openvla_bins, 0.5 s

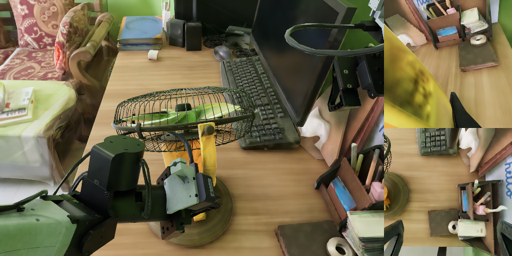R 256 -37 418, -2 36 93, 100 -1 3, 98. L 36 128 496, 90 10 42, 15 84 -52, 9. Camera 560, -1 -74 -67

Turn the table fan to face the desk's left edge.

128 128 128 128 128 128 255 138 123 133 128 103 106 0
